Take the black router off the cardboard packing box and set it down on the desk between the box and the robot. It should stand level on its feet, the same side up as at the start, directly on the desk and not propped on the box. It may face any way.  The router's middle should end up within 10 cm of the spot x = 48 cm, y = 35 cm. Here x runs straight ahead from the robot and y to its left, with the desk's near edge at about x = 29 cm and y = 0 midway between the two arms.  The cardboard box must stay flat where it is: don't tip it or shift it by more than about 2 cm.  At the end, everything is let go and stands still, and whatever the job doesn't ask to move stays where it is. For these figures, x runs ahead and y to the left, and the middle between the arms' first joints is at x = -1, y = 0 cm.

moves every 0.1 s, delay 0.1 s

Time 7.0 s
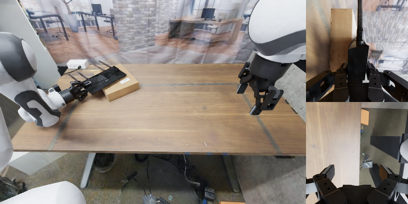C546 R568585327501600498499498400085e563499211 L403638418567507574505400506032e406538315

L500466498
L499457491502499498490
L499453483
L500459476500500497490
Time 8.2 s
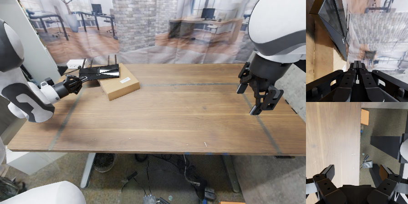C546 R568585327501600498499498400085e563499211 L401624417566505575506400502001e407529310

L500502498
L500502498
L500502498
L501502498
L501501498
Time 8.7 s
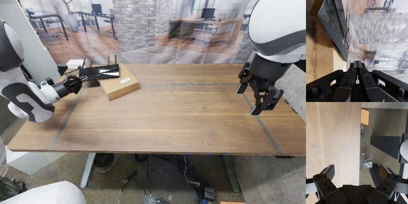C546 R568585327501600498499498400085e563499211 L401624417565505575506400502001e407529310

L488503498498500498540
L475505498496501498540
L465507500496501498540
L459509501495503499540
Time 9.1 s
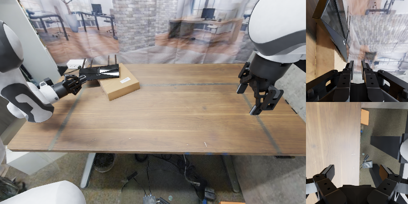C546 R568585327501600498499498400085e563499211 L396625418564506577505400503029e406530310

L461512501495504500540
L465513502495505500540
L469514504496506500531
L473515505496507500518
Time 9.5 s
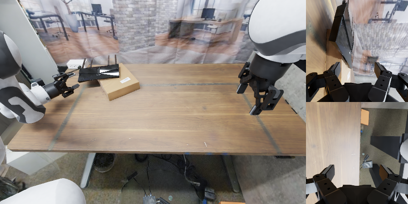C546 R568585327501600498499498400085e563499211 L386627419563509577507400505073e402534311

L475516508496507500506
L476517510495507500500
L478519513495507500500
L479520516495507500500
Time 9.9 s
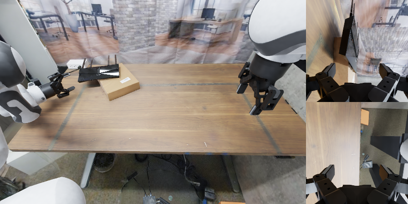C546 R568585327501600498499498400085e563499211 L377632423564512576509401507085e398543313

L485516511496506500500
L491512505496505499500
L496507499496505499500
L499503496496505499500
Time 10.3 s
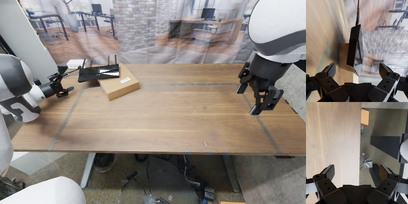C546 R568585327501600498499498400085e563499211 L373636427565512575510401508085e396550314

L499500495496505499500
L499499494497504499500
L499500494497504499500
L499501493497504499500
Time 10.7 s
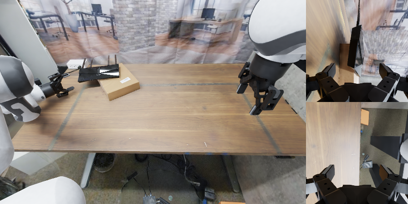C546 R568585327501600498499498400085e563499211 L373636427566513574510401508085e396551314

L500501493497504499500
L500501493497504499500
L500501493497504499500
L500501493497504499500
L500501493497504499500
L499500494497503499500
L499499496498502499500
hold
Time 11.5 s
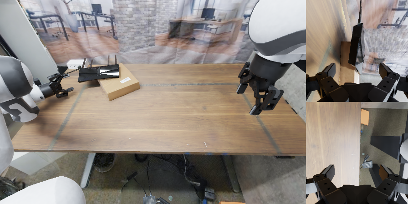C546 R568585327501600498499498400085e563499211 L373636426567514573510401510085e396551314

hold
hold
hold
hold
hold
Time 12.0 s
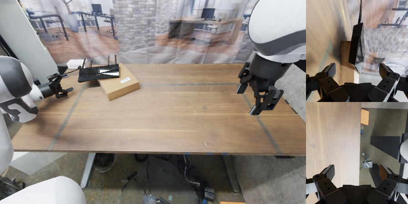C546 R568585327501600498499498400085e563499211 L373636425568514572509401511085e395551314

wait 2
L506502508501501500492
L512504514503501499492
L522507527505501498484
L530510537507501497491
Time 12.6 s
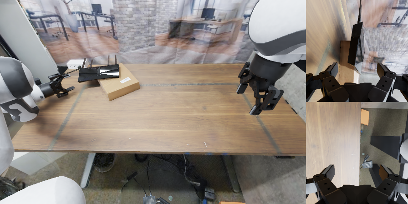C546 R568585327501600498499498400085e563499211 L375636427569513571509401510076e396552315

L532510540507500497488
L528509541507498498500
L517506534505496499500
L509502527504495499500
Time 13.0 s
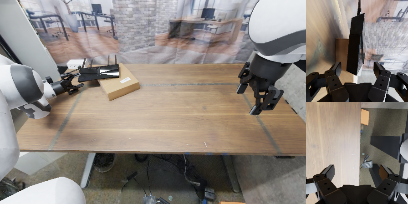C546 R568585327501600498499498400085e563499211 L385639435573508568506400505064e397559317

L500499518503495500460
L495498513503495500460
L494497510502495499460
L494498509502494499460
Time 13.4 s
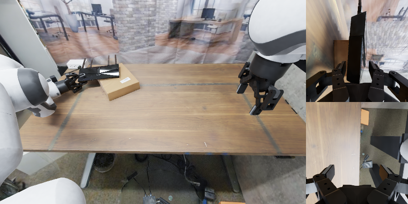C546 R568585327501600498499498400085e563499211 L388640439573507568507400503030e398562318

L494498509502494499470
L494500509501494499473
L494500509501494499473
L494500509501494499473
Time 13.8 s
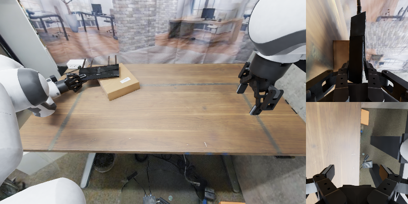C546 R568585327501600498499498400085e563499211 L388639439573507568506400503027e398563318

L494500509501494500490
L494500509501494500490
L495499508501495500490
L495499508501495500490
L494496507501495500490
L493493507501495500490
L494491504501493500490
L496489501501492500490
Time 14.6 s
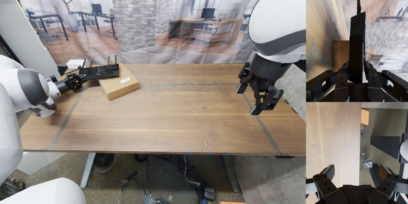C546 R568585327501600498499498400085e563499211 L388639439573506568506400503027e398562318

L500489493501487500490
L504489484501483501490
L512491473501477502490
L518492463500474502490
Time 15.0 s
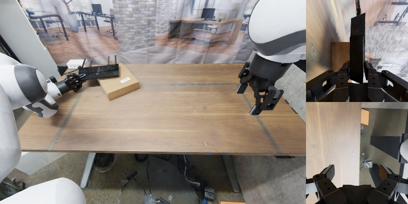C546 R568585327501600498499498400085e563499211 L387639439567504574504400502026e399558318

L526491456499472503490
L532490452498471503490
L535490452497472503490
L536490453497474503490
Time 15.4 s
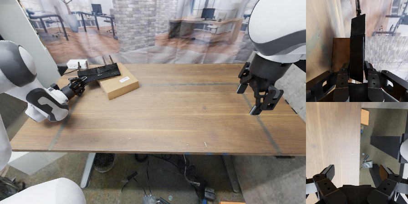C546 R568585327501600498499498400085e563499211 L393639431546502589502400501026e402543315

L531491458497478503490
L526493463497482503490
L519495471497487504490
L513498476498490504490
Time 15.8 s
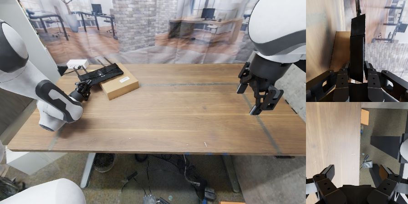C546 R568585327501600498499498400085e563499211 L402639423526503597501400503026e407532312

L508499481498493504490
L505501484498495504490
L503501485498496504533
L503501485498497504533
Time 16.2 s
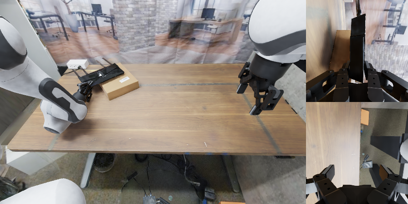C546 R568585327501600498499498400085e563499211 L403639422523503597501400503026e408530311

L503501485498497504533
L503500486498497504524
L503498487498497504511
L503498488498497504500
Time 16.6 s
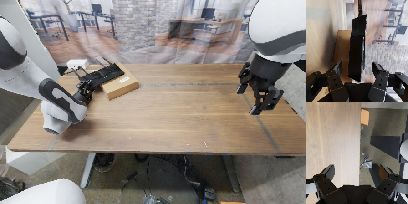C546 R568585327501600498499498400085e563499211 L403640421522504597501400504059e408530311

L503497488498497503500
L503497488498497503500
L503497488498497503500
L504497488498497503500
L504497488498497503500
L505498489498498503500
L500497489498503503508
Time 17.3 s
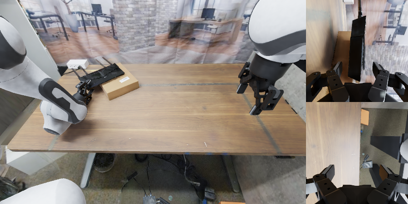C546 R568585327501600498499498400085e563499211 L403640420521504598502400504060e408529311

L496498489498507502508
L489497489497517502512
L484496491496525501500
L478495497496531500500
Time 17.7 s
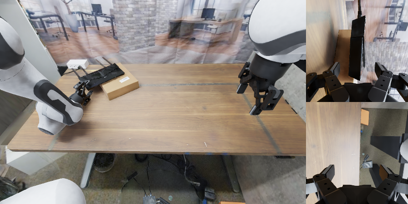C546 R568585327501600498499498400085e563499211 L401639418530506595505400505070e407529310

L477496503496534499500
L483502507496533499500
L489509510496530499500
L497514510497523499500
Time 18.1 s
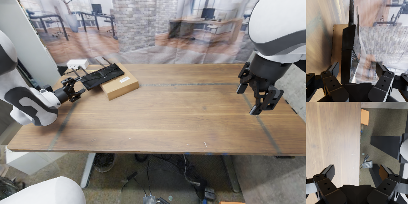C546 R568585327501600498499498400085e563499211 L392634418560510579507401507073e402534310

L502516508497518499500
L505515504498512499500
L506511500498508499500
L505508497498506499500
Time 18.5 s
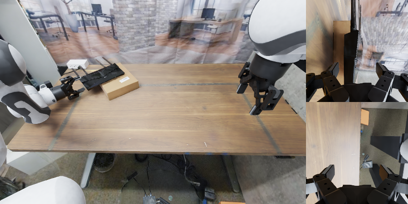C546 R568585327501600498499498400085e563499211 L391636421569510572508401507073e399541313

L505506495498505499500
L504504495498504499500
L504504495498504499500
L504505495498504499500
L504505494498504499500
L504505494498504499500
L504505494498504499500
L504505494498504499500
L504505494498504499500
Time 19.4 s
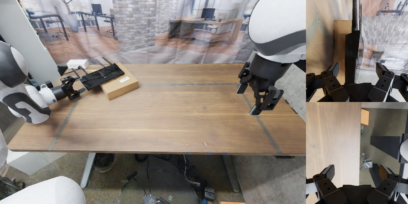C546 R568585327501600498499498400085e563499211 L392637422570510571508401507073e399543313

L503504496499503500500
L501503498
hold
hold
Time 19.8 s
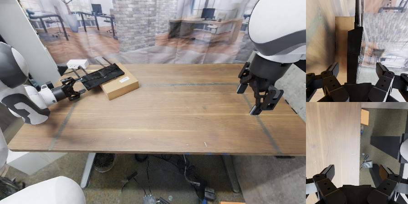C546 R568585327501600498499498400085e563499211 L393638420572511569508401508073e399543313

hold
hold
L501501503500501499500
L502501507501502499500
L503502514501503499500
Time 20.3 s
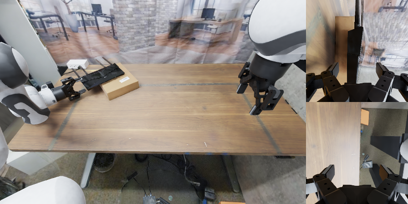C546 R568585327501600498499498400085e563499211 L393638421572511568507401508073e398544313

L504503521502505498500
L505504525502505498500
L506505527502505498500
L507505523501504499500
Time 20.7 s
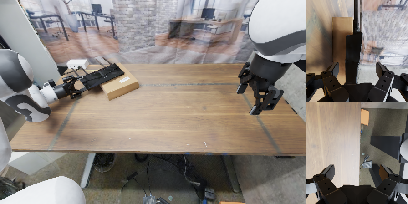C546 R568585327501600498499498400085e563499211 L393638425575509565506400506073e398549315

L508504519501503499500
L507502513
L506500509
L504499506500500500460
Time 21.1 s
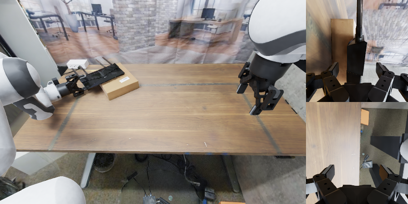C546 R568585327501600498499498400085e563499211 L395639430577507563505400505073e398555317

L503499504500500500460
L503499504500500500460
L503499503500500500460
L503499503500500500461
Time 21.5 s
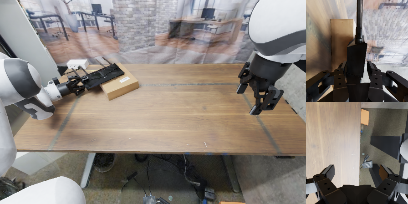C546 R568585327501600498499498400085e563499211 L395639430578507563505400505035e398555317

L503501503500499501469
L503501503500499501469
L503501503500499501469
L503501503
L503501503
L503501503
L503501503
L503495503
L502489503500499500490
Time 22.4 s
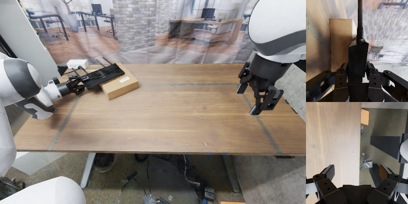C546 R568585327501600498499498400085e563499211 L396639430578507563505400505031e398555317

L501477501
L500465499501500499490
L500457491
L499453483
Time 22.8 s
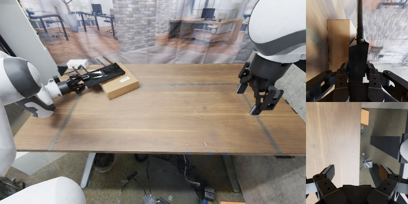C546 R568585327501600498499498400085e563499211 L396636432578507563506400504031e398553317

L499458476
L499464472500499497490
L499472475501499496490
L499479479501499497490
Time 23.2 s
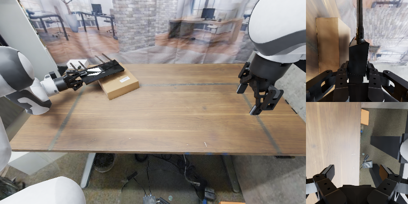C546 R568585327501600498499498400085e563499211 L396629429578508563506400505030e399547315

L500482484502500497490
L500484487502500498490
L499483489503500498490
L499483490503500498490
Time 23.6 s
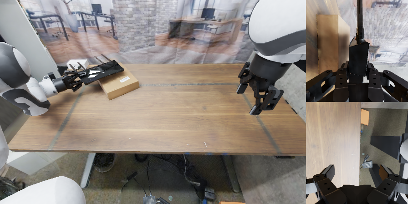C546 R568585327501600498499498400085e563499211 L396628427577508563505400506030e399544314

L499482490503500498490
L499482490503500498490
L499482490503500498490
L499482490503500498490
L499482490503500498490
L498483491503500498490
L498488493
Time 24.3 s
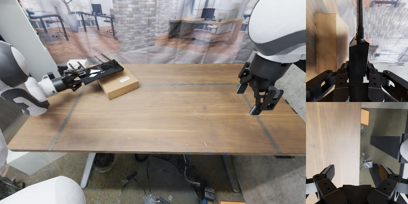C546 R568585327501600498499498400085e563499211 L396626426578506563504400505030e399543313

L499494496
L501498498
hold
hold
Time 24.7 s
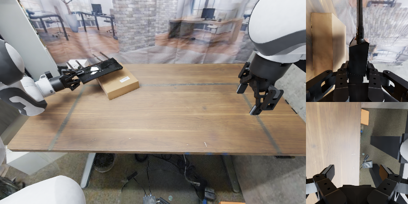C546 R568585327501600498499498400085e563499211 L396624425577505563503400505030e399540312

hold
hold
hold
hold
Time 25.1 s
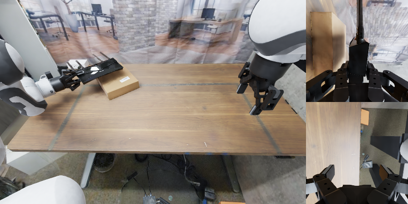C546 R568585327501600498499498400085e563499211 L396624424577505563503400504030e399540312

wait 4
L498500496
L498500491
L498500477
L498500465
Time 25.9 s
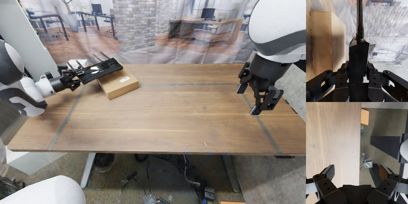C546 R568585327501600498499498400085e563499211 L396624423578504563503400503030e398539311

L499498450
L499497438
L500496426
L500495420
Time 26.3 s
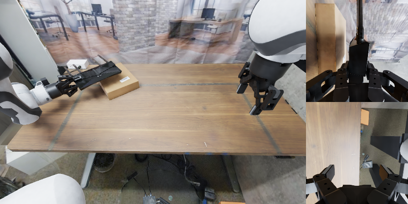C546 R568585327501600498499498400085e563499211 L395625411577503564502400502030e397535308

L501495415
L502494414
L502494415
L502494417
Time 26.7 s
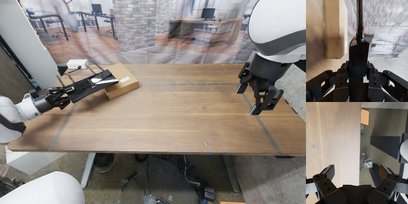C546 R568585327501600498499498400085e563499211 L394625387577503563502400502030e396526300

L502498422498501502490
L501503427497501503490
L501512437496501505490
L500519445495501506490
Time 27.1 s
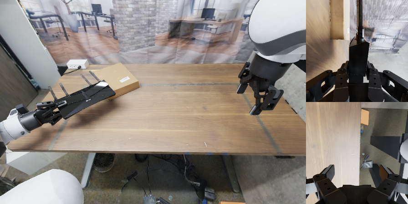C546 R568585327501600498499498400085e563499211 L394626364577505563503400504030e395519292

L500525459493501508490
L500531471492501509490
L499532483492501510490
L499531491492502510490
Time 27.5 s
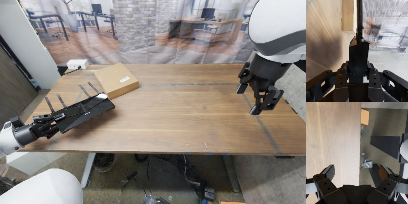C546 R568585327501600498499498400085e563499211 L394634351575513564510401509030e394518290

L499528495493503509490
L499526497493503508490
L499522498494503506490
L498519498495503505490
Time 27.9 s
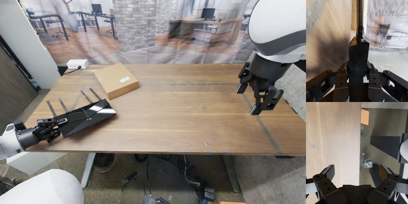C546 R568585327501600498499498400085e563499211 L395639350575520563515402513030e395518291

L498516497496502503490
L497513497497502503490
L496512497497502502490
L496511498497502502490
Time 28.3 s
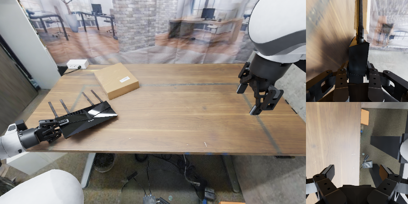C546 R568585327501600498499498400085e563499211 L395641350575522563517403514030e395518291

L496510498497502502490
L496510498497502503490
L496510498497502503490
L496510498497502502490
L496510498498502502490
L496510498498502502490
L496510498498502502490
L496510498497502502490
L496510498497502502490
L496509498498502502490
L496508499498502502490
L496507499498502502490
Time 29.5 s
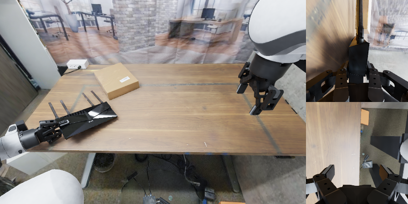C546 R568585327502600498499498400085e563499211 L395642350575523563517403515030e395519292

L496507499498502502490
L496507499498502502490
L496507499498502502490
L496507499498502502490
L496506499498502502490
L497505500
L497504501
L498504500
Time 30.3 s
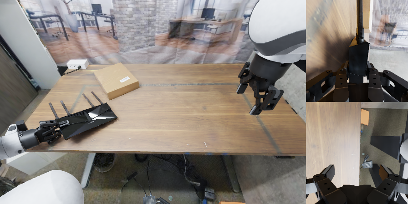C546 R568585327502600498499498400085e563499211 L395642350575525562519403516030e395519292

L498504500
L498504500
L498504500
L498504500
L498504500
L498504500
L499504499
L499504499
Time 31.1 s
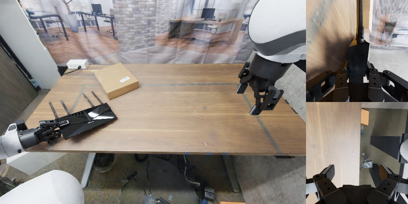C546 R568585327502600498499498400085e563499211 L394642350575525561520403515030e396519292

L499504499
L499504499
L499504499
L499504499496500503519
L499504499494500505519
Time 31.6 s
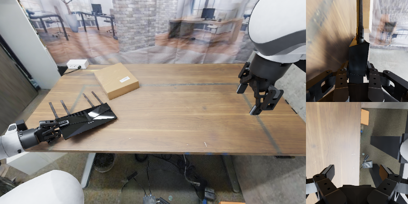C546 R568585327502600498499498400085e563499211 L394642350575525561519403515030e396519293

L499507499489500512539
L500507499485499517532
L502499500485499517535
L502496498485498519522
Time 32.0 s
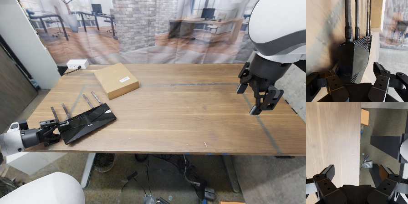C546 R568585327502600498499498400085e563499211 L393648350573539556530408525066e399517294

L498496492489497515516
L494498486491497512506
L489497480495497506500
L486496477497497503500
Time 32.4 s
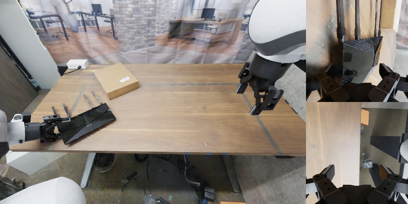C546 R568585327501600498499498400085e563499211 L393649351566555551544417534085e407512293

L483495474498497501500
L480494472499497501500
L479487472499497500500
L479479473
